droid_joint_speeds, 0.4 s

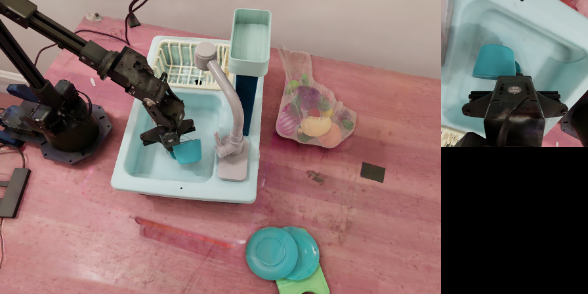R joints -6 -5 34 4 61 50, 247 -14 106, 1 6 -100, -84 -54 -4, 4. Camera 419 -315 663, -12 48 -87, 97 24 0

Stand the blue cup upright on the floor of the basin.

[-0.11, 0.06, 0.01, 0.63, 0.13, -0.05, 1.00]
